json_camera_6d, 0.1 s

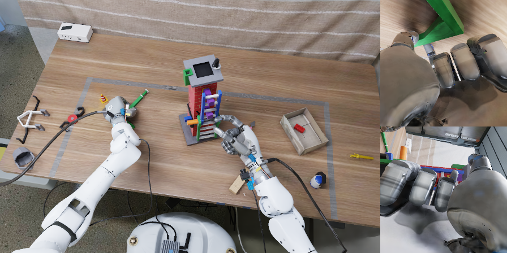R 80 -2 936, -93 -33 -16, -9 64 -77, 29, tips -49 -143 234, -47 -181 234, -20 -143 134, 1 -143 131, 21 -149 124. L -242 -82 1303, 24 10 96, -83 -50 26, 13, tips -61 154 216, -61 175 217, -32 149 122, -11 151 120, 9 156 112. Camera 1116, 0 -48 -88
{"right": {"position": [0.080, -0.002, 0.936], "rotation": [-0.356, 0.698, 0.622, -0.091, 0.636, -0.766], "gripper": 0.029, "thumb": [-0.049, -0.143, 0.234], "index": [-0.047, -0.181, 0.234], "middle": [-0.020, -0.143, 0.134], "ring": [0.001, -0.143, 0.131], "little": [0.021, -0.149, 0.124]}, "left": {"position": [-0.242, -0.082, 1.303], "rotation": [-0.507, 0.861, 0.039, -0.826, -0.499, 0.261], "gripper": 0.013, "thumb": [-0.061, 0.154, 0.216], "index": [-0.061, 0.175, 0.217], "middle": [-0.032, 0.149, 0.122], "ring": [-0.011, 0.151, 0.120], "little": [0.009, 0.156, 0.112]}}

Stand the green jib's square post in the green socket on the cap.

{"right": {"position": [0.080, -0.002, 0.936], "rotation": [-0.356, 0.698, 0.622, -0.092, 0.636, -0.766], "gripper": 0.029, "thumb": [-0.049, -0.143, 0.234], "index": [-0.047, -0.181, 0.234], "middle": [-0.020, -0.142, 0.135], "ring": [0.001, -0.143, 0.131], "little": [0.021, -0.149, 0.124]}, "left": {"position": [-0.243, -0.082, 1.303], "rotation": [-0.507, 0.861, 0.039, -0.826, -0.499, 0.261], "gripper": 0.000, "thumb": [-0.061, 0.154, 0.216], "index": [-0.061, 0.175, 0.217], "middle": [-0.032, 0.149, 0.122], "ring": [-0.011, 0.151, 0.120], "little": [0.009, 0.156, 0.112]}}
